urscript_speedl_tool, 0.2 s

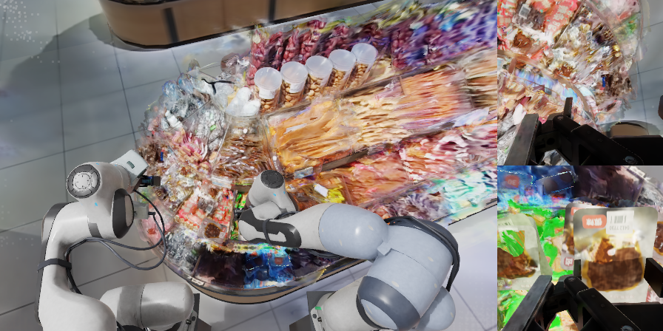R 6 1072 428, -20 98 2, -97 -20 -15, 66. L -336 822 457, -2 87 49, -100 -1 -2, 88. Camera 2120, 1 85 53, 100 -1 0

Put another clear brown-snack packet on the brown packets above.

speedl(in_tool([-0.003, 0.013, -0.034, 0.01, -0.01, 0.00]), a=5) # right
rq_move(62) # right
speedl(in_tool([0.000, 0.000, 0.000, 0.00, 0.00, 0.00]), a=5) # left
rq_move(0) # left
